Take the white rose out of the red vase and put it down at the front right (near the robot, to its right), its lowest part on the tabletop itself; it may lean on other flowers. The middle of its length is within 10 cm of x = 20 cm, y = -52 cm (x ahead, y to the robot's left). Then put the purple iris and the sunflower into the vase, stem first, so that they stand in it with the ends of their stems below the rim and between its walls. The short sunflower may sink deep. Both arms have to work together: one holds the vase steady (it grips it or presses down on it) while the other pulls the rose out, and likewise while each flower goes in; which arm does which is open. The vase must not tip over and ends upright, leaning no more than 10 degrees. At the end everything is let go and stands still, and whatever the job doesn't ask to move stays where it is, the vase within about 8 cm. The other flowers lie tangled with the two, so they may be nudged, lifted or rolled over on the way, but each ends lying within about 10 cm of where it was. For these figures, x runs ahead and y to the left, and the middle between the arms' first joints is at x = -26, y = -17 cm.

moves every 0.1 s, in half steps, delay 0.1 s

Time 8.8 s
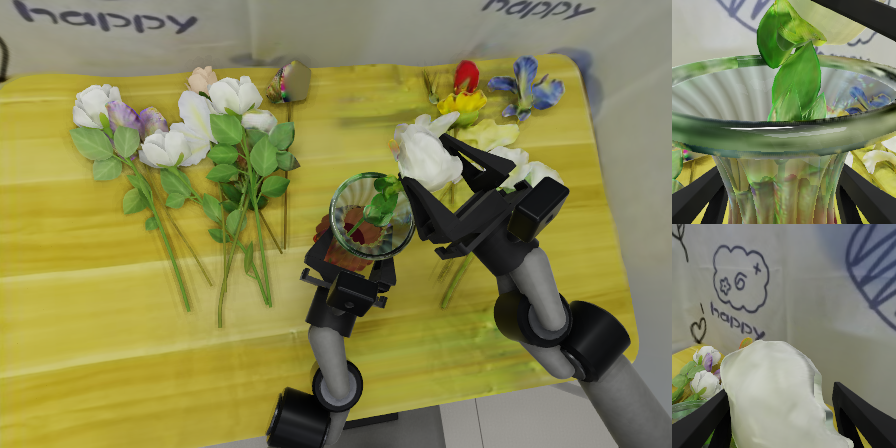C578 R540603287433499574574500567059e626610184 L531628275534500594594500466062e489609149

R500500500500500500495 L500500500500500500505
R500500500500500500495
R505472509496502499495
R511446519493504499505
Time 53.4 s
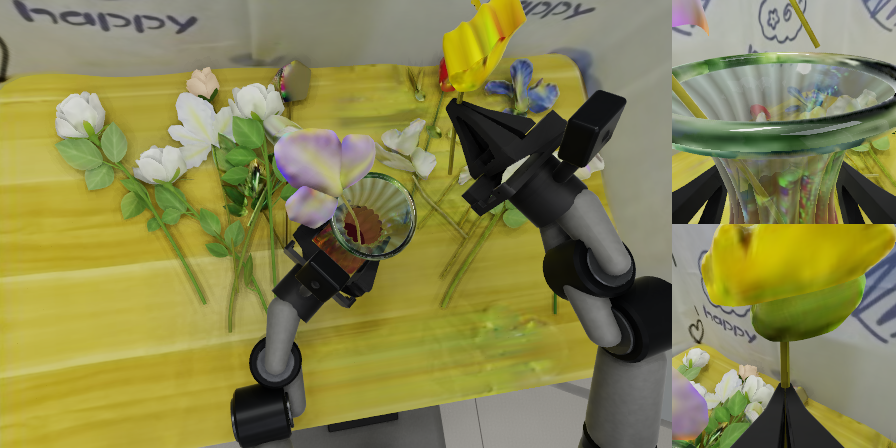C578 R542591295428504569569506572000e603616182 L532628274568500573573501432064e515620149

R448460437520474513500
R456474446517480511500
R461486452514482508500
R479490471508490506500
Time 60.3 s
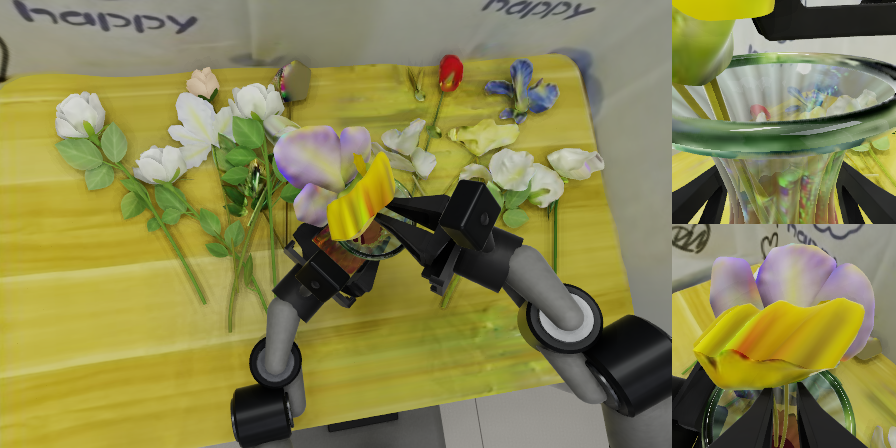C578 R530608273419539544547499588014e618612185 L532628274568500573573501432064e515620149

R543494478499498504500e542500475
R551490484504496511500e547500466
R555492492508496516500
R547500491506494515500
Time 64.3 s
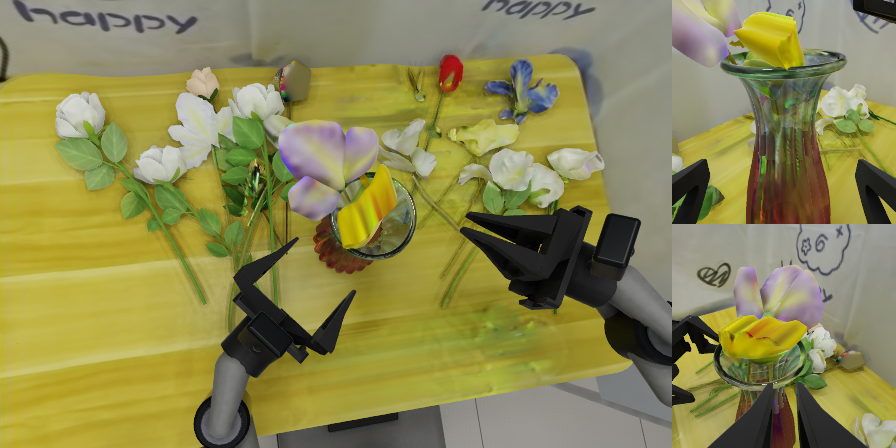C578 R551602269411517541542499591014e632613171 L518626260567500574574501433089e513619136

L501500496
L501498496
L499500494
L499500494
L500502497
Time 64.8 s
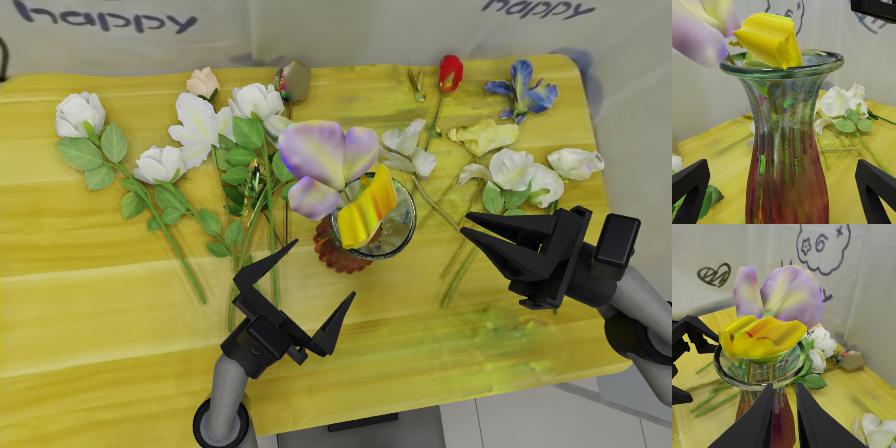C578 R551602269411517541542499591014e632613171 L518626259568500574574501432089e513619136

hold
hold
hold
hold
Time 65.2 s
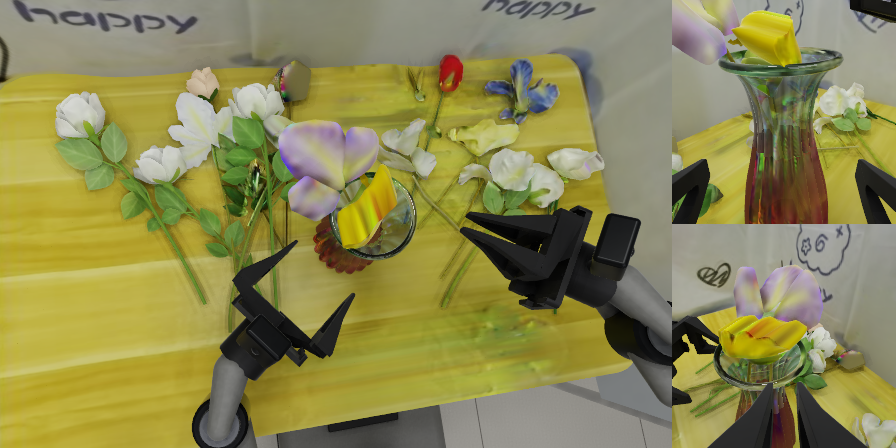C578 R551602269411517541542499591014e632613171 L518626259568500573573501432089e513619136

hold
hold
hold
hold
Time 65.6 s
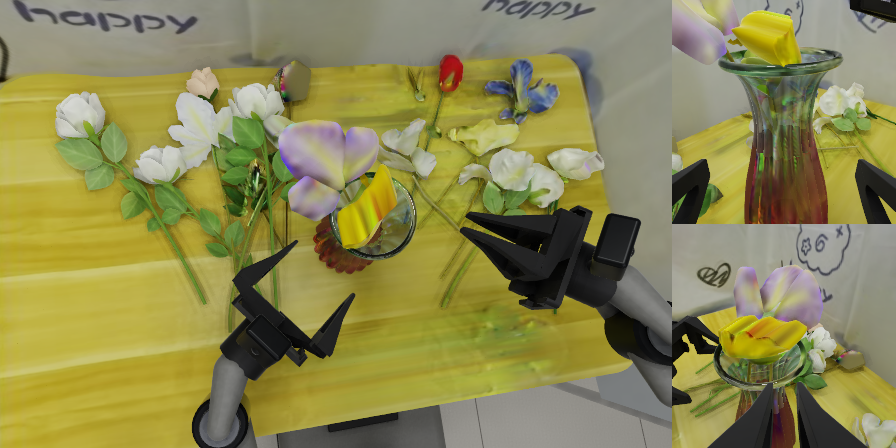C578 R551602269411517541542499591014e632613171 L518626259568500573573501432089e513619136

hold
hold
hold
hold
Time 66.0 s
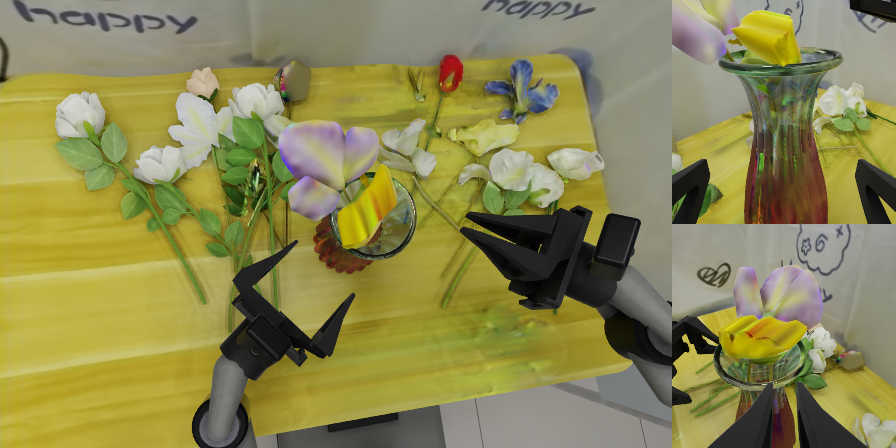C578 R551602269411517541542499591014e632613171 L518626259568500573573501432089e513619136

done
